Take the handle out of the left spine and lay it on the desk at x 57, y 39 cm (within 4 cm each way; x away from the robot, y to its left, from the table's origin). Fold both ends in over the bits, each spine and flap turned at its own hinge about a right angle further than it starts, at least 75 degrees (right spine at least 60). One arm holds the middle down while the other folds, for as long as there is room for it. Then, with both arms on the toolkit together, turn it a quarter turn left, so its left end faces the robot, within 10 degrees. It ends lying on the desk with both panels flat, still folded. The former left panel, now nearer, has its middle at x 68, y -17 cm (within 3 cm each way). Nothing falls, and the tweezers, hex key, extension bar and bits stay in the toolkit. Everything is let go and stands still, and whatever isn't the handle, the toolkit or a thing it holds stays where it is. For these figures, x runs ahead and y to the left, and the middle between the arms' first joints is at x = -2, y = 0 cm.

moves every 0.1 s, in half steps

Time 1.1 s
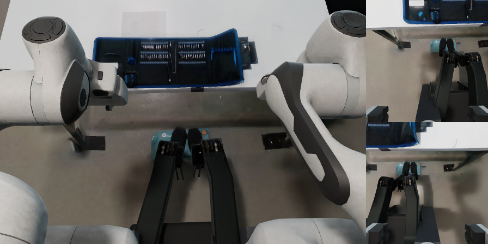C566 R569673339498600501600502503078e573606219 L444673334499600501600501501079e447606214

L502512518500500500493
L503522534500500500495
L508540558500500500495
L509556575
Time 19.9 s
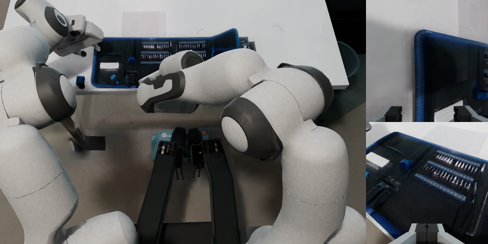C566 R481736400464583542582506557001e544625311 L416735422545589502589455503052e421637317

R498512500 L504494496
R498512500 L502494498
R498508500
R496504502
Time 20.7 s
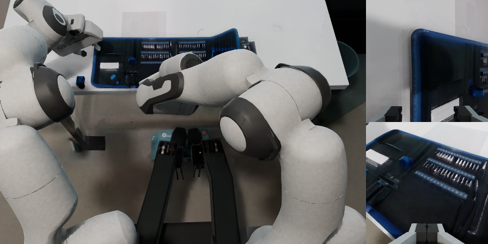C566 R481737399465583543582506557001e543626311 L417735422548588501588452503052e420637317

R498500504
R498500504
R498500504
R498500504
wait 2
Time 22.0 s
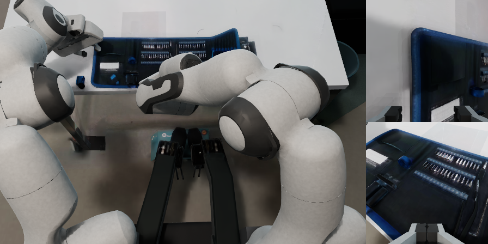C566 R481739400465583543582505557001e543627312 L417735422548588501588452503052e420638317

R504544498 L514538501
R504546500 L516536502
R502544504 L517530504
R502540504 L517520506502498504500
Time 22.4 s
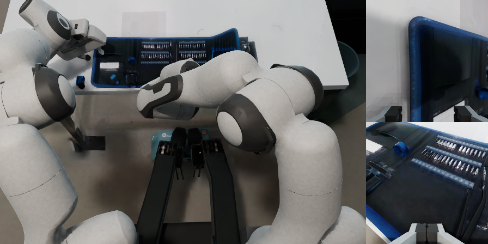C566 R481745399465583543582505556001e542630315 L419740421549587499587451503052e420640318

R502538500 L519512506503498506500
R505548493 L523506506505498506500
R509558489 L525504506503498506500
R511564487 L524500502
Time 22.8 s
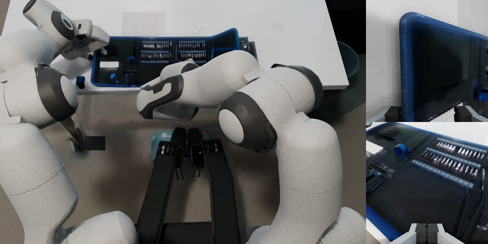C566 R481745400465582546583505556001e543631317 L421741422549587500587451502053e420640319

R510568483494496499500 L524498498502496502500
R510568483494496499500 L526484497502496496500
R510568483492496499500 L528468497501496488500
R510568483492496497500 L532456497502496476494
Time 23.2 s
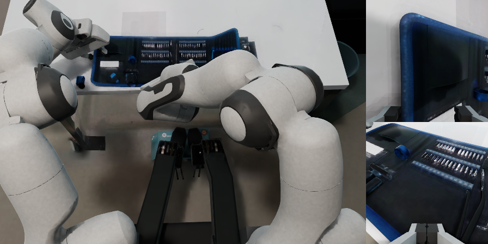C566 R481745400464581547583505556001e544632317 L422740423550586501586450502052e420640318

R510568481490496497500 L534448495501498466494
R510568481490494497500 L533446493502500460487
R508568479490494497500 L533450493502500456494
R508568479490494497500 L526458497506502455494
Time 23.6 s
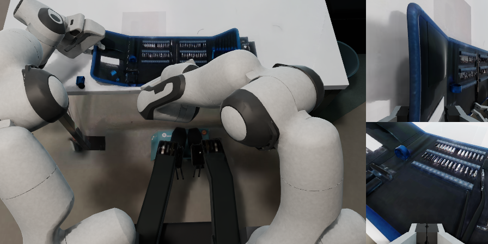C566 R482745400464580547583505555001e544632318 L424733422564577502577436502033e416640317

R508568479490494497500 L520466500510504455495
R508568479490494497500 L512480503509504465487
R508568479489494495500 L509492505506502475489
R508568479489494495500 L509498507503500486489
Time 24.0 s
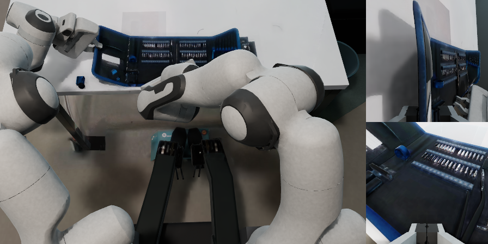C566 R482745400464580547583505555001e544632318 L425729422577564502564423497015e411642316

R508568479489494495500 L511500507501498492494
R508568479489494495500 L513500507501498494493
R508568479489494495500 L513498505
R508568479489494495500 L511500505
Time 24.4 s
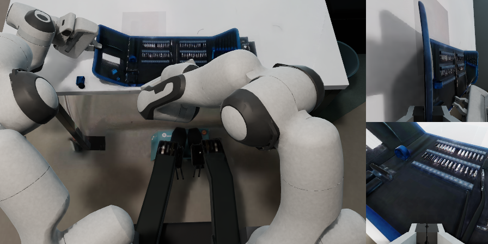C566 R482745400464580547583505555001e544632318 L425729422578563502563422496007e411643316

R508568479489494495500 L511500505
R508568479489494495500 L511500505502498496495
R508568479489494495500 L511500505502498496495
R508568479489494495500 L511500505500498496495
R508568479489494495500 L511500505500498496504
R508568479489494495500 L511500505
R508568479489494495500 L516488500500498504500
R508568479489494495500 L520476496499498512500
R508568479489494495500 L531458493500498524500
R508568479489494495500 L541442488500498538500
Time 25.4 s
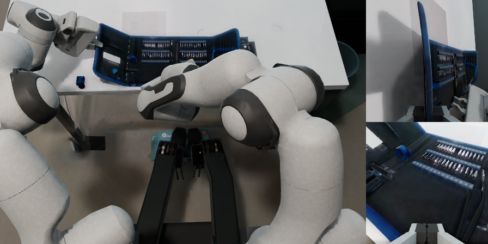C566 R482745400464580547583505555001e544632318 L427727423576564503564424495007e413641315

R508568479489494495500 L551434485497496555500
R508568477489494495500 L558428480496496565500
R508568475489494495500 L564428480497494567500
R508568475489494495500 L566434477497494567500
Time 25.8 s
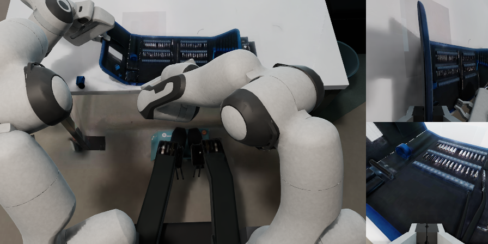C566 R482745401464580548583505555001e544632318 L435718423557582502582443495008e423630313

R508568475489494495500 L564444480498494566500
R508568475489494495500 L563454482498492564500
R508568475489494495500 L561462484500492564500
R508568475489494495500 L561466486500492562500
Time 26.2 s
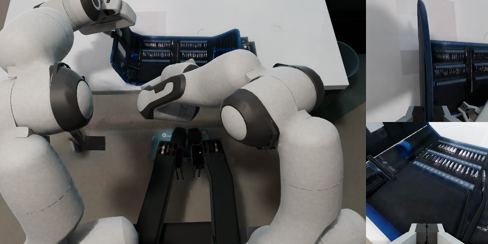C566 R482745401464580548583505555001e544632318 L445712423529596500596471495008e435623310

R508568475489494495500 L563472488502494562500
R508568475489494495500 L565476490504494562500
R508568475489494495500 L565480490506494562500
R508568475489494495500 L567482491506494560500
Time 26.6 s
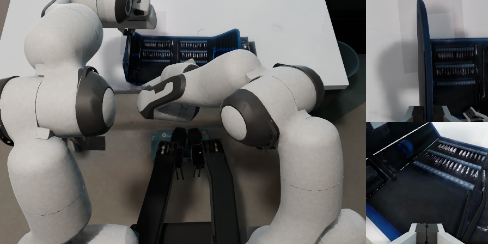C566 R482745401464580548583505555001e544632318 L456710423499600500600501495008e446621309

R508568475489494495500 L568488495506494558500
R508568475489494495500 L568490497504494558500
R508568475489494495500 L567496503502494558500
R508568475489494495500 L561500506501494554500
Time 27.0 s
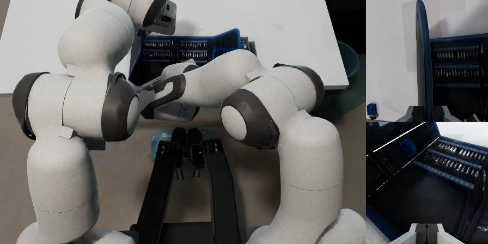C566 R482745401464580548583505555001e544632318 L466710423471596500596529496008e456623311

R508568475489494495500 L547498507502494544500
R508568475489494495500 L539500508504496538500
R508568475489494495500 L531498509503496532500
R508568475489494495500 L527496509505496528500
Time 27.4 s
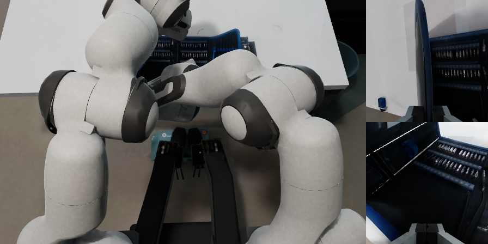C566 R482745401464580548583505555001e544632318 L472712423455589499589545495008e464629314

R508568475489494495500 L523496510507496525500
R508568475489494495500 L519494510508496521500
R508568475489494495500 L517494508508496519500
R508568475489494495500 L517494508508496519500
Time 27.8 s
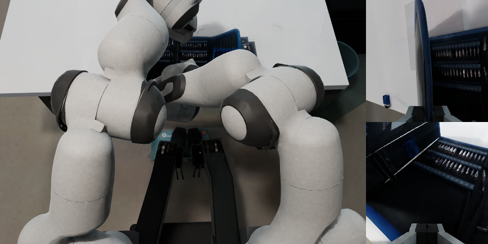C566 R482745401464580548583505555001e544632318 L475714423448585498585552495008e467632315

R508568475489494495500 L517494508508498519500
R508568475489494495500 L519494508508498519500
R508568475489494495500 L515492507508498515500
R508568475489494495500 L511490507509498513500
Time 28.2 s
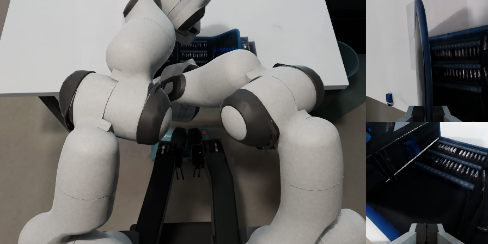C566 R482745401464580548583505555001e544632318 L477714423443582498582557495008e470634316

R508568475489494495500 L507488507509498509500
R508568475489494495500 L505488508509498507500
R508568475489494495500 L505488508509498507500
R508568475489494495500 L505488508509498507500
R508568475489494495500 L505488508509498507500
R508568475489494495500 L505488508509498507500
R508568475489494495500 L505488508509498507500
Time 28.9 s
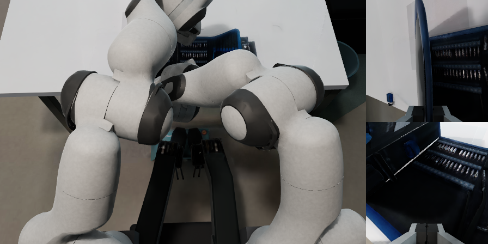C566 R482745401464580548583505555001e544632318 L477715423442581498581558496008e470635316

R508568475489494495500 L505488508509498507500
R508568475489494495500 L505488508507500505500
R508568475489494495500 L503488508
R508568475489494495500 L503486508
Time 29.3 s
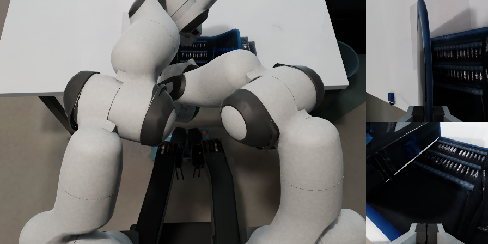C566 R482745401464580548583505555001e544632318 L477715423440580499580560497008e471635316

R508568475489494495500 L503486508
R508568475489494495500 L503486508
R508568475489494495500 L505488508
R508568475489494495500 L509488507
R508568475489494495500 L513490507504502504500
R508568475489494495500 L517494506503502508500
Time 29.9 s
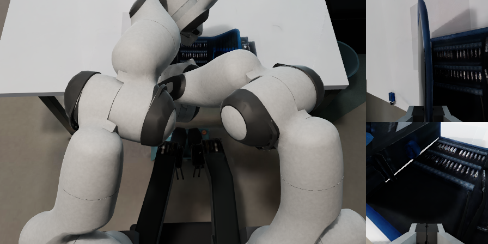C566 R482745401464580548583505555001e544632318 L478714423439579499579561497008e472635316

R508568475489494495500 L519496506503502508500
R508568475489494495500 L519496506503500506500
R508568475489494495500 L513496507
R508568475489494495500 L507494507
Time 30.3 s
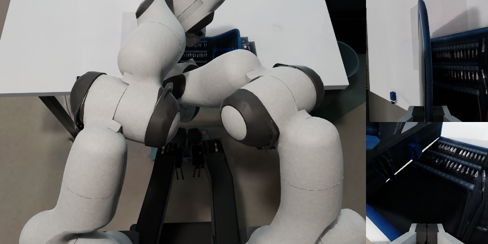C566 R482745401464580548583505555001e544632318 L480715423437577499577563498008e474637316

R508568475489494495500 L503492508
R508568475489494495500 L503492508
R508568475489494495500 L503492508
R508568475489494495500 L503492508
R508568475489494495500 L503492508
R508568475489494495500 L503492508
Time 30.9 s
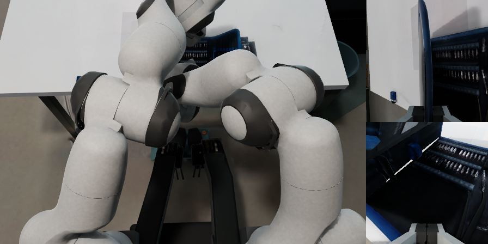C566 R482745401464580548583505555001e544632318 L480715423436577499577564498008e474637316

R508568475489494495500 L501496508502502498532
R508568475489494495500 L501498508502502498532
R508566475489494495500 L505506510502500482523
R508564475489494495500 L507520507501500468500
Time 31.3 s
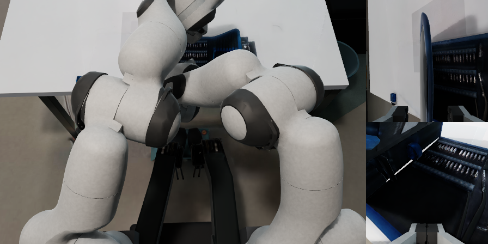C566 R482745401464580548583505555001e544632318 L482713425438579501579562499040e473637317

R508544481489496495500 L509530505499498452500
R509522485489498495500 L508534501496498442500
R509500489489500495500 L507530493494498438500
R511476491489502495500 L509524485494502436500
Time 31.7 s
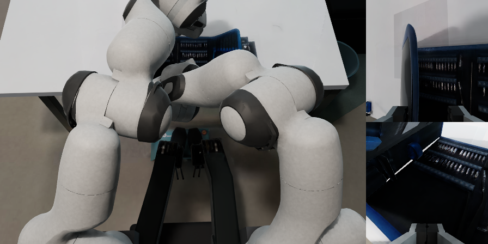C566 R482745401464580548583504555001e544632318 L484717428455589502589545502040e469637318

R529462471490502497500 L514520477494502438500
R547450451490504499500 L519518470494504440500
R570444437492504501500 L525528467495504448500
R587440427492504501500 L527540467496504454500
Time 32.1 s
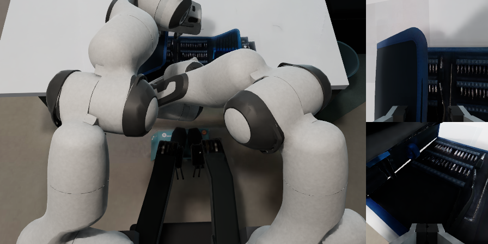C566 R485742399465582546583504555001e545628315 L487720429481598501598519501040e462635319

R582446434494502501500 L523538468496504464500
R587446449494502499514 L517546468495504472500
R591446465492502499508 L513552473496502476500
R578452474492502499500 L510548477496502480500
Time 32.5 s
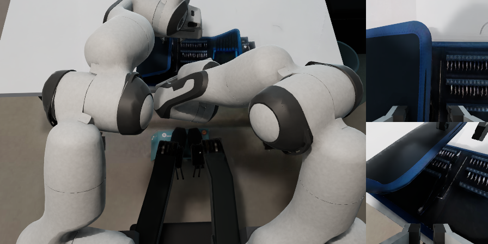C566 R497735395466582546585507552009e556620311 L491727428493600501600507501040e460635319

R580454480488506499504 L506550481498502482500
R585452482484508500510 L504552483498502484500
R587452483482510500500 L503552486499504486500
R591450485480514502507 L498546484497504486500
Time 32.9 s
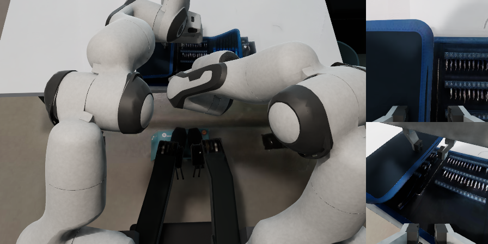C566 R509730397467584543587511548017e563616308 L492733427495600501600505501040e460637321

R595450487476518502507 L497538486497502488500
R597452486474520503505 L497532486497502488500
R572464481480514502500 L497522486497502488500
R571464483480516502508 L497516488499502488500
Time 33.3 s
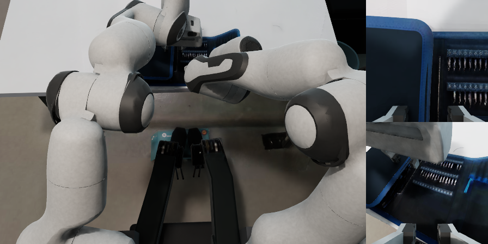C566 R522725400467587538590517540024e569611303 L491737427495600500600505501040e460639322

R573466485476518502508 L497510488499502488500
R581466490472522505505 L497508488499502488500
R591462501470522505509 L499500486497502488494
R595460509471522507509 L498492484497502488494
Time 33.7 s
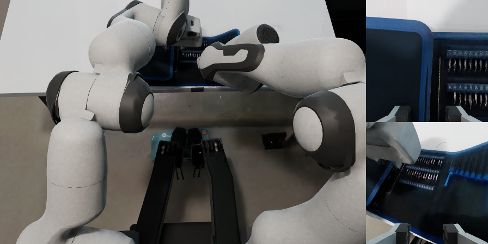C566 R532721402467590530592523530036e572609299 L491737427495600501600505501033e460639322

R583466508474520505505 L500486482497502488500
R580474512473518507506 L502468478497502488492
R578482516471516509506 L501452474497502490494
R575492531468512517500 L504456463501508490490
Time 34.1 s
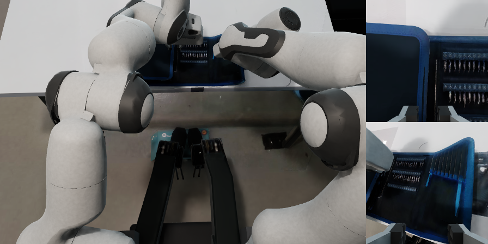C566 R544718406465591522593531521043e575609299 L493734428496600502600504500020e460638321

R573504545466508523500 L507466453503514490500
R554514543472506523500 L505480449501514492495
R543526550474504527500 L506492441509524491500
R535534551477502528500 L510498437517532492500
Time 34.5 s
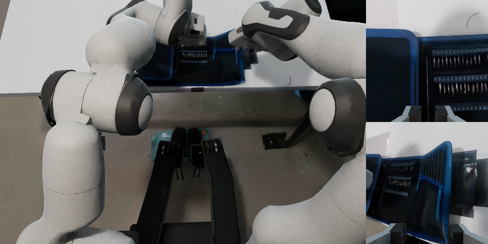C566 R553718413455588513589544514043e581614304 L496731425499600507600502493014e460634318

R529534549477500530500 L511498431523540494500
R531530549479498528500 L509496425528544497500
R528528543482498526500 L506492423528548499496
R524524540484498524500 L505490423528548499500
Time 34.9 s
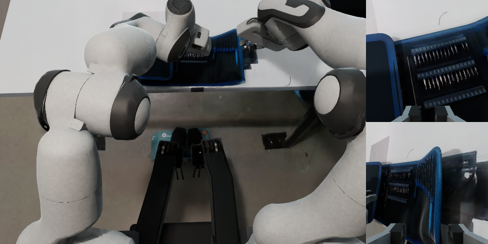C566 R557722421443582506582557510043e587622313 L501732421503598521596503473010e460628314

R519522532486498519500 L503490423528548499500
R515518527487498515500 L501490426528548499500
R510516521489498511500 L501492426528548499500
R508516515491498509500 L501492426528548499500
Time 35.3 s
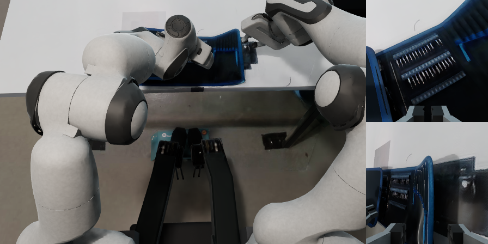C566 R559725426436577503577563508043e591629318 L505732415510593535587509452007e459624311

R505516510492498505500 L501492426528546499500
R503518506492498503500 L501490426528546499500
R497524506494498501500 L499490430526540499495
R493528507494498501500 L495490432522536502495
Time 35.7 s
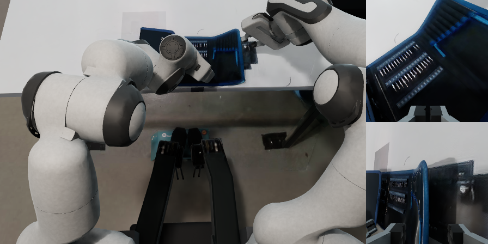C566 R559727428435576503576565507043e592633321 L509732409520587545575516436003e459622309

R492524503494496499500 L491490445514524503500
R494520501494496499500 L487496451508514503500
R498516500494498497500 L486502459504508502500
R500512498494498497500 L484506461
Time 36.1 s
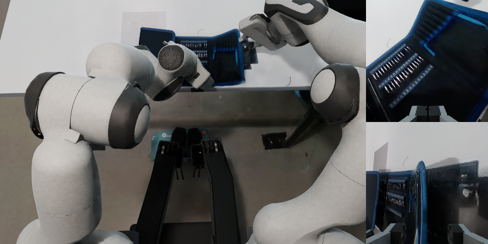C566 R557730429434575502575566507043e592635322 L510733406523585548570519431002e461622308

R502510496496498496500 L483506466500504502504
R503508494495498494500 L481508468
R505506493495498494500 L481512472
R505506493495498494500 L481516472
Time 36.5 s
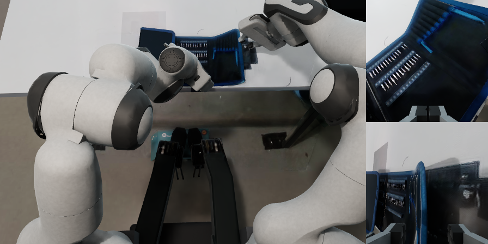C566 R557730430434575502575566508043e592636323 L510734405522585547569520431002e462622308

R505506493495498494500 L483516474
R505506491495498494500 L486514475
R505506491495498494500 L486510477
R505506491495498494500 L484508479
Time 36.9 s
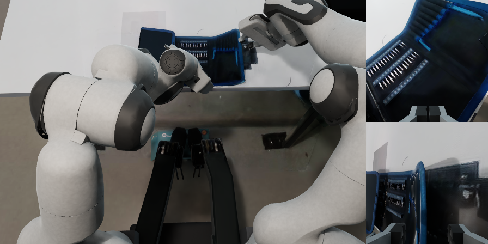C566 R557730430434575502575566508043e591636323 L510735404522585547569521430002e463622308

R505504491495498494500 L484506479
R505504491496498496500 L484506479
R503504494496498496500 L484506479
R503502494496498496500 L484506479
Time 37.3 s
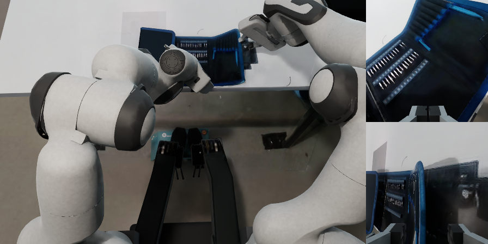C566 R557731430434575502575566507043e591636323 L510735404522585547569521430002e463622308

R503502494496498496500 L484506479
R503502494496498496500 L484506481
R503502494496498496500 L489502487
R503502494496498496500 L493496493
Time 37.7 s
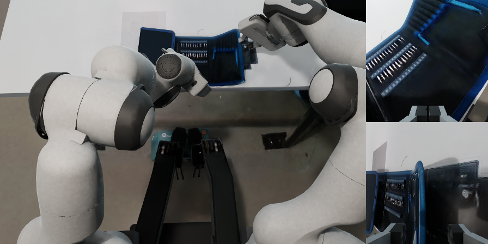C566 R557731430434575502575566508043e591636323 L508737402523585547569520430002e463622308

R503502494496498496500 L498492496
R504500496 L498490500
L498490500
L498490500
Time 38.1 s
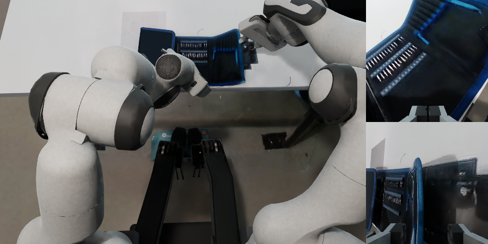C566 R558731429435576500576565508043e591636323 L508737402523585547569520430002e463622308

L498490500
L498490500
L498490500
L498492500
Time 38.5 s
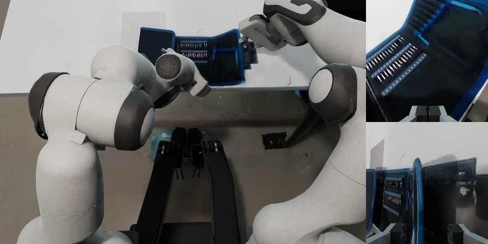C566 R557731429435576500576565507043e591636323 L508736402523585547569520430002e463622308

L498494498
L498498498
L498500496
L498500496
L498500496
L498500496
R490504499500500498500 L498516496
R482510500500500496500 L498530496
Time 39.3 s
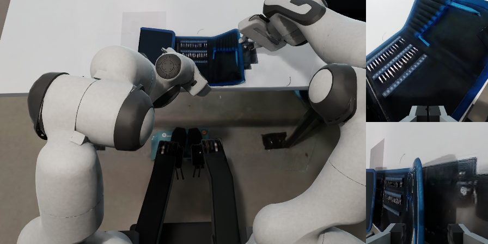C566 R557731429435576500576565507043e591636323 L508736402524585548569520430002e462621308

R468518499499500492496 L498544498
R458524500501502490500 L500556502
R458524502501502492492 L506562503
R464520500501502494500 L509564507
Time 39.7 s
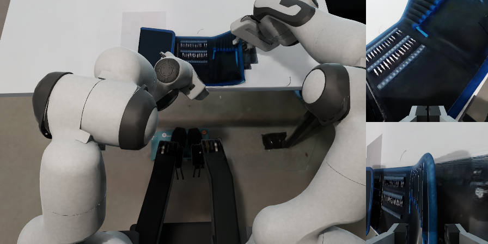C566 R551733429438578498578562507034e588636324 L507741400523585547568520430002e464623309

R476514498502502502494 L509562507
R486506499503504506495 L509558509
R494504499503504512494 L507554509
R494502499504504516495 L504564504
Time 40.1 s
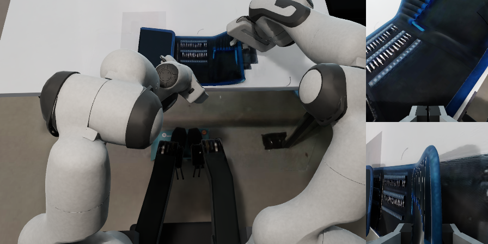C566 R549733429438578498578562507024e587637324 L507743400524584548568521430002e466625310

R494502499504504516494 L504568500
R494500499504504516487 L502572498
R494500499503502514489 L502572498
R494498499505502512492 L502572498494496501500
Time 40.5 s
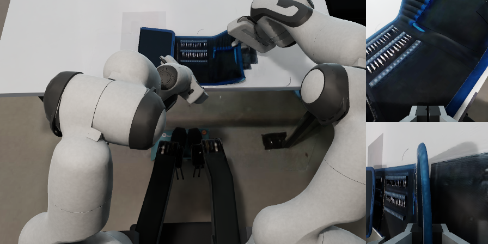C566 R549733429436577498577564505008e588637325 L507744400525583549568521430002e467626310

R492492497505500508494 L502572496494496501500
R487486495504500504495 L502572496494496503500
R481474496505500491495 L502572496494496503500
R475464494504500480504 L502572496492496503500
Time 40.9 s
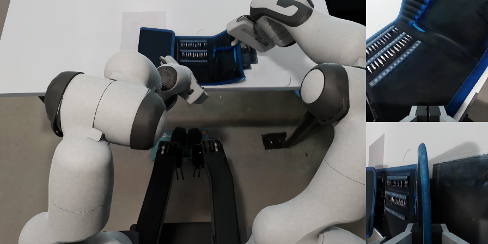C566 R548732429437577498577563506007e587636324 L507744400525583550568521430002e468626310

R467456493502502464500 L502572496492496503500
R465452491503502453500 L502572496492498503500
R461450492505502449504 L502572496492498503500
R461448492505504449500 L502572496492498503500
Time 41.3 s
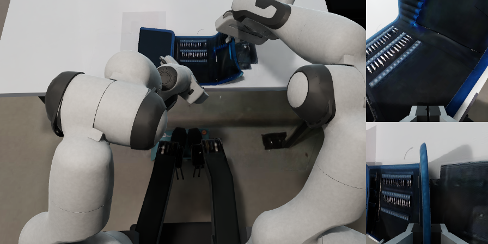C566 R543728429452588497588548507007e579632323 L507744400525583550569521430002e468626310

R463452494505504449500 L502572496492498503500
R465456495505504451500 L502572496492498503500
R461458496505502453500 L502572496492498503500
R460458498503502453500 L502572496492498503500
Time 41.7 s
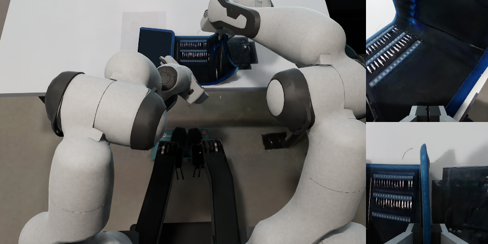C566 R536723429482598498598518506007e567629321 L507744400525583550569521430002e468626310

R456460500502502456500 L502572496492498503500
R458464502500500460500 L502572496492498503500
R466470503501500470500 L502572496492498503500
R473478507500500476500 L502572496492498503500
